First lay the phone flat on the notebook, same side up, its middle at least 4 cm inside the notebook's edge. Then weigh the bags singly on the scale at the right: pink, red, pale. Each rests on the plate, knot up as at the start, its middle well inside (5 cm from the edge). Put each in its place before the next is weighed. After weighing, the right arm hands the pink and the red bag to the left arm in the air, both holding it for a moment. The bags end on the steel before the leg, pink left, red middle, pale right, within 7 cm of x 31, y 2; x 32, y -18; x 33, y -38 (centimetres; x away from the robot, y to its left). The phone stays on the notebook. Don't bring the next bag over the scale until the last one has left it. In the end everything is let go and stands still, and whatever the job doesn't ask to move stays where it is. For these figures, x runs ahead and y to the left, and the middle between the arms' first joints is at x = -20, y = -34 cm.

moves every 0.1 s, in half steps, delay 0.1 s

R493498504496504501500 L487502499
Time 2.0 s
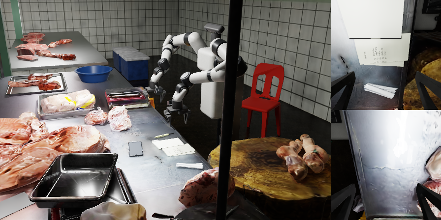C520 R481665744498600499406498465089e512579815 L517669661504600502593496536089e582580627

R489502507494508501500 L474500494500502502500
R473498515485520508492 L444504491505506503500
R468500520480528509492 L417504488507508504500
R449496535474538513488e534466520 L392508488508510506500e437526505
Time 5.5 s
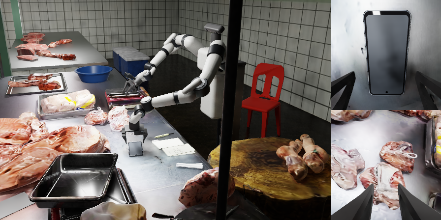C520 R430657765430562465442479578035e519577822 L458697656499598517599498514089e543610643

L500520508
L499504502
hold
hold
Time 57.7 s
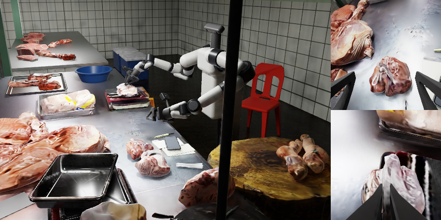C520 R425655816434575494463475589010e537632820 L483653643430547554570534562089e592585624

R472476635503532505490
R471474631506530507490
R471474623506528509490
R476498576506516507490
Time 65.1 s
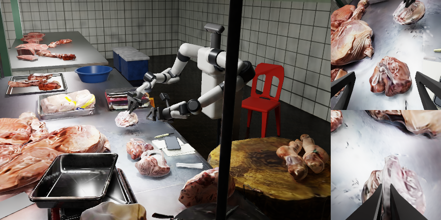C520 R444672708457576451411475538010e511632798 L483653643430547554570534562089e592585624

R506506381495476503490
R503518404495480503490
R498532449497490503490
R495540479
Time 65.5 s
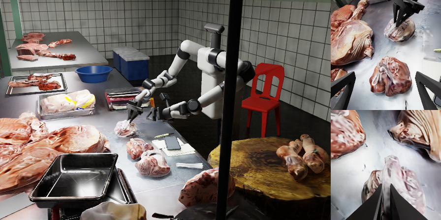C520 R446680687465575444407474525010e506633786 L483653643430547554570534562089e592585624

R495530495
R499522496
R500504492
R501502496
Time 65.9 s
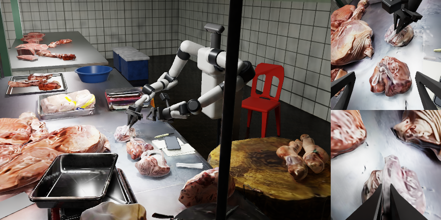C520 R445684686464574443407474525010e507635784 L483653643430547554570534562089e592585624

R500498498500500500526
R501496498500500500526
R500496498500500500522
R499502504
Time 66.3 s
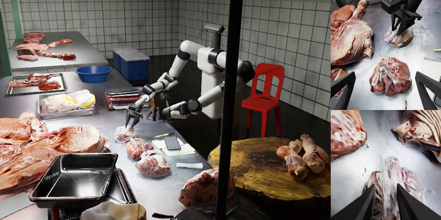C520 R445684685464574443407473525033e507635784 L483653643430547554570534562089e592585624

hold
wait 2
R503488505
R507474511
R514440530
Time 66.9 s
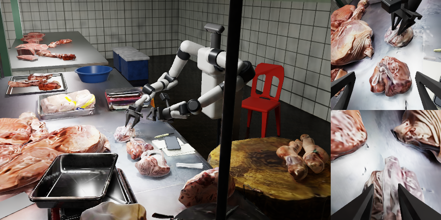C520 R446683686464574443407473524035e507635785 L483653643430547554570534562089e592585624

R518416547
R519404578500500500529
R524410597500500500529
R524426603504502499537
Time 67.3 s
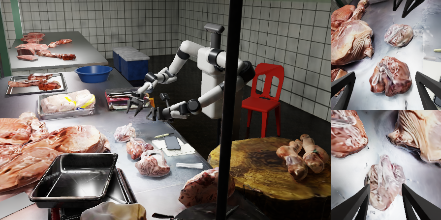C520 R448663696462572441407472525054e507628795 L483653643430547554570534562089e592585624

R531448593505500495521e519436586
R528466563503498495518e512442563
R509476545504500499508
R507492519500500500505
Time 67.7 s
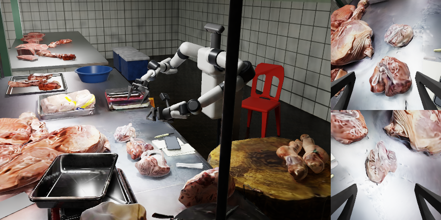C520 R453652711463574443407473524086e510618810 L483653643430547554570534562089e592585624

R507500504
R504506501
hold
hold
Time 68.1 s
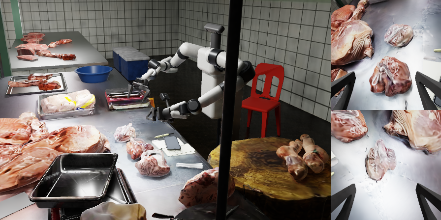C520 R453651713463574443407473524088e511617812 L483653643430547554570534562089e592585624

hold
hold
hold
hold
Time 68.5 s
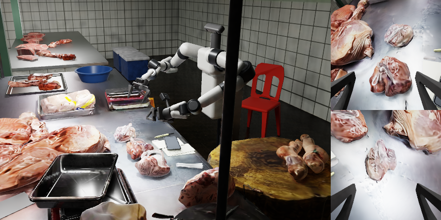C520 R453651713464573443407473524088e511617812 L483653643430547554570534562089e592585624

hold
hold
hold
hold
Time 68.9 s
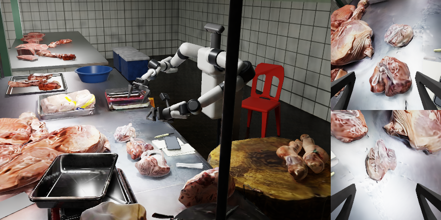C520 R453651713464573443407473524088e511617812 L483653643430547554570534562089e592585624

hold
hold
hold
hold
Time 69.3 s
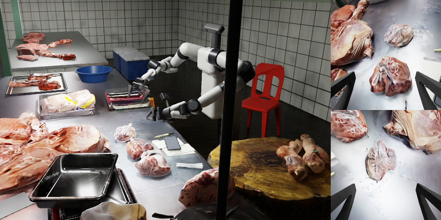C520 R453651713464573443407473524088e511617812 L483653643430547554570534562089e592585624

done
